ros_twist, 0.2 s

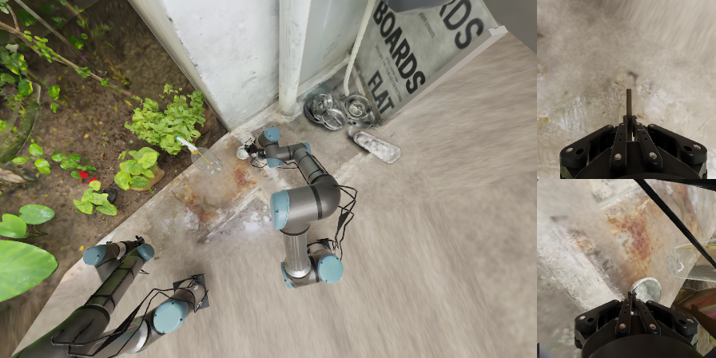R 688 -137 63, 11 43 -89, 23 86 45, 3. L 316 594 51, -1 0 -100, -48 87 1, 11. Camera 286 -146 1196, 18 -5 -98, -26 -97 0

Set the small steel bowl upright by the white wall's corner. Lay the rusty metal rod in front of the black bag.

right_twist: {linear: {x: -0.001, y: 0.002, z: -0.066}, angular: {x: 0.00, y: 0.00, z: 0.00}}
right_gripper: {position: 0.000}
left_twist: {linear: {x: -0.002, y: -0.001, z: -0.064}, angular: {x: 0.00, y: 0.00, z: 0.00}}
left_gripper: {position: 0.000}
